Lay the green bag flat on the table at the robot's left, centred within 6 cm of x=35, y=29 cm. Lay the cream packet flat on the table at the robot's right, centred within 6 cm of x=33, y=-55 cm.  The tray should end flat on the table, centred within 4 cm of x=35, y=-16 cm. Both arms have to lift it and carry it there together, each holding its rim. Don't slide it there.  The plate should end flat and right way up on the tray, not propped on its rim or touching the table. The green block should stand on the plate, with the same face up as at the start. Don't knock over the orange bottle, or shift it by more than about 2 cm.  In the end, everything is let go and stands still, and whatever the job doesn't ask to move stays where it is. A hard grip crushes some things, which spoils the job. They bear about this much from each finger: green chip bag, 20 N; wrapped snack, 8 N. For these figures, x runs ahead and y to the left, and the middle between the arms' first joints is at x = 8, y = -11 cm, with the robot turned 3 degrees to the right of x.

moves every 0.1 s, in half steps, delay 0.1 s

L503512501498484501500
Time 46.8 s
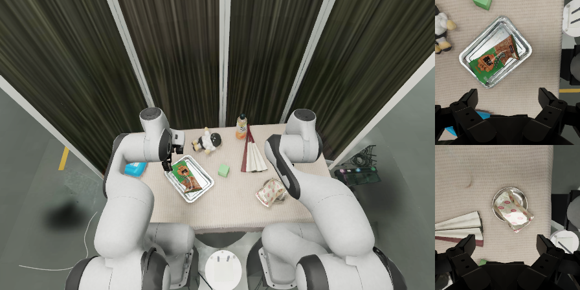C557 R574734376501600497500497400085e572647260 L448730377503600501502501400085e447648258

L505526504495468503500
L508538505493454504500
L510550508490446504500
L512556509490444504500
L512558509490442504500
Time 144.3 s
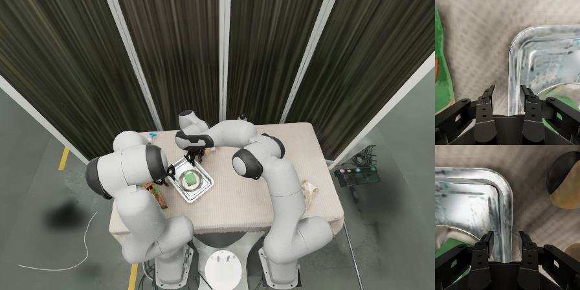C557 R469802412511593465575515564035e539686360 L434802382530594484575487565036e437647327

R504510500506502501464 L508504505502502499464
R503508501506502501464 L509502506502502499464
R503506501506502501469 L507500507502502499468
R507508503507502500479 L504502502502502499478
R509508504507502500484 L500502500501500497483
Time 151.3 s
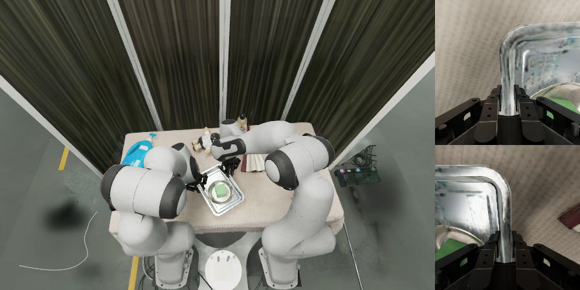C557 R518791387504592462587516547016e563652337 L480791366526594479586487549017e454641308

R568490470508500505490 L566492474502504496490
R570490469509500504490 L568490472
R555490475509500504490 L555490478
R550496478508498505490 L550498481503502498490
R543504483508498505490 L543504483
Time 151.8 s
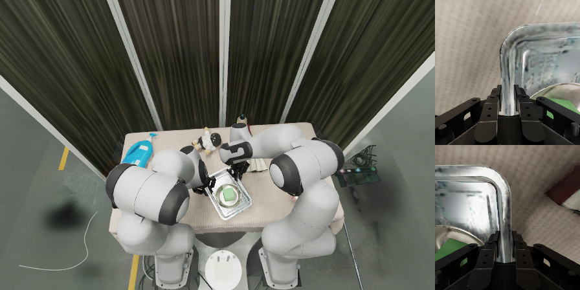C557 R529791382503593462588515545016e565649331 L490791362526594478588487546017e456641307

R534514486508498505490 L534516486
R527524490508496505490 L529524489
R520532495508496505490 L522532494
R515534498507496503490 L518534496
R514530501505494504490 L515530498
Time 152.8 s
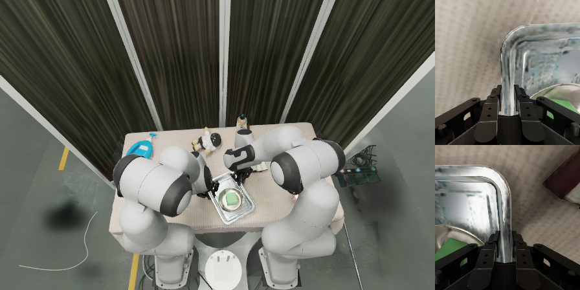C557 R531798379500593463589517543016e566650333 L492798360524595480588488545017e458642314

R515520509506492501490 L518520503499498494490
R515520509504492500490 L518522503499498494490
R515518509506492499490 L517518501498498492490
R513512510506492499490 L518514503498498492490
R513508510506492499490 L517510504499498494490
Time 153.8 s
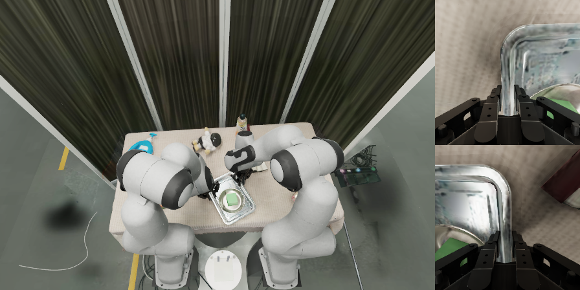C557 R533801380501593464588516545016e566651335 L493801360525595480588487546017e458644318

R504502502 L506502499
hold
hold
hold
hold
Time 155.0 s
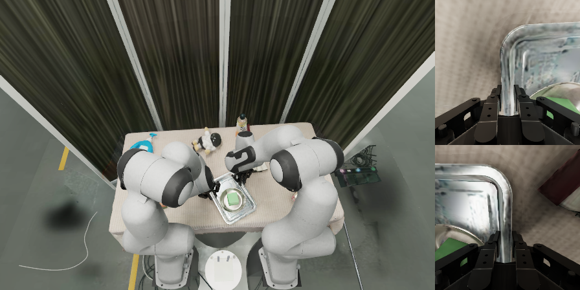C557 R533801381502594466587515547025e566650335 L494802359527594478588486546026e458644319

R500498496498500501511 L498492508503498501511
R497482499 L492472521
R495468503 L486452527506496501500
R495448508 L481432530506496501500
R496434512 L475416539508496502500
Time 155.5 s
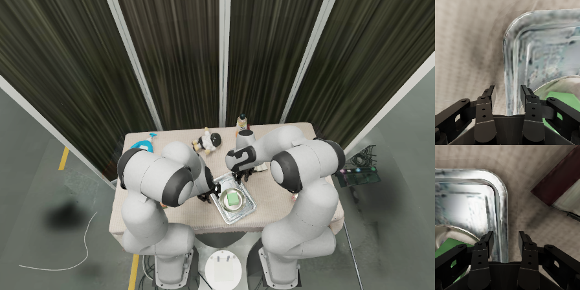C557 R534798383502595468587514547036e566649332 L494801358528593475588486545037e457644317

R499422514 L465402538509496504500
R502418515493500504500 L458396535510496505500
R510412517493500504500 L448388523511496507500
R520408518491500505500 L439382512511494507500
R522414517493500507500 L438388506511494507500
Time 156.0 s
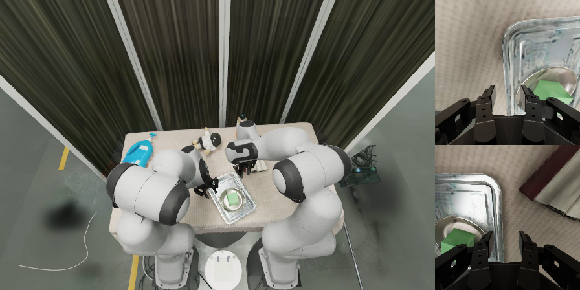C557 R537784388505595469587511547036e566645324 L490787360529592474588484544037e456641303

R520420513491502508500 L438396503512494509500
R509446504491502508500 L451422504512494509500
R498470497491500508500 L465446505511494510500
R489488490491500508500 L475466506510494508500
R485498488489500509500 L481476507507494507500
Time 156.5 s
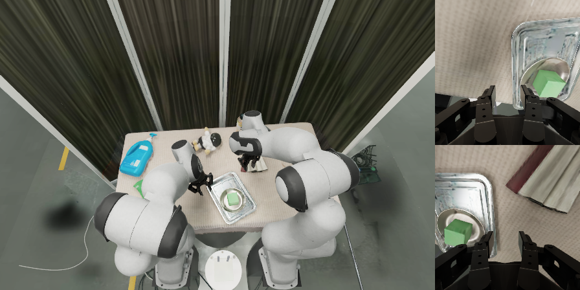C557 R541774392505595470588510547036e567643318 L485777359529593476588484544037e456640286

R484500486489500509500 L483480510507494507500
R485500488489500509500 L485480514507494507500
R489500493493500507500 L487480513508494505500
R492500498495500503500 L492484510507496503500
R494502501 L495490503
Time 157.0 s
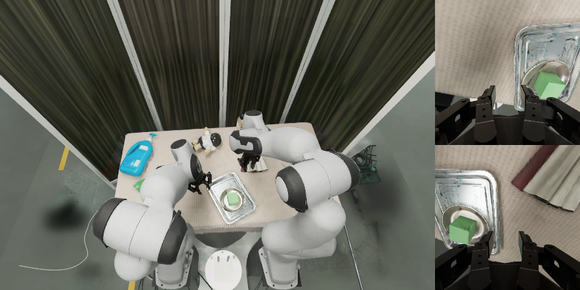C557 R540774390502594467587514546036e567643318 L483775361527594478588485546037e456640283

R494504501
R494504501 L502502496
R498504501 L505504497
L504504500
L503504501
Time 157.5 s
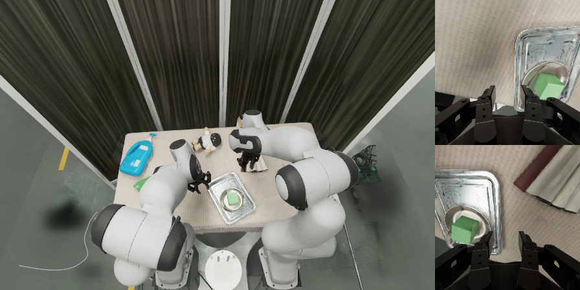C557 R539775390502594466587516547036e567644320 L482774360526594480588486546037e456641280

L504502502
L502504503
L504504502
L502504503
L502502503
L502502503
L502500503
L503500505
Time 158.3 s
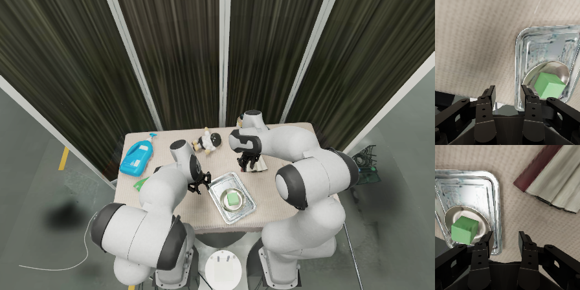C557 R540775390501594466587516546036e567644320 L482775360526594479588486546037e456641281

L501498506
L501498506
L501498506
hold
hold
hold
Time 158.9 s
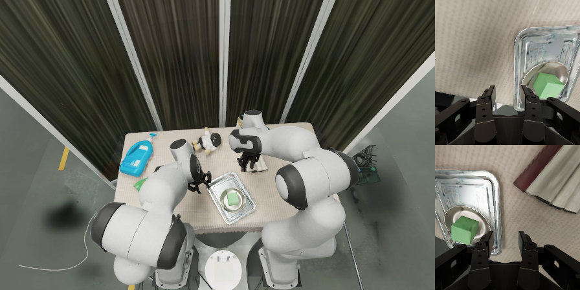C557 R540775390501594466587516546036e567644320 L483774361527594479588485546037e456641281

hold
hold
hold
hold
hold
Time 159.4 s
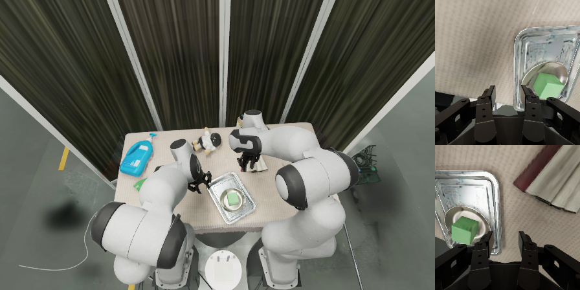C557 R540774390501594466587515546036e567644320 L483774361527594479588485546037e456641281

hold
hold
hold
hold
hold
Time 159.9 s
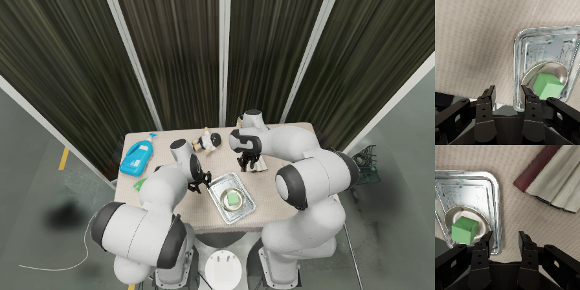C557 R540774390502594466587515546036e567644320 L483774361527594479588485546037e456641281

done
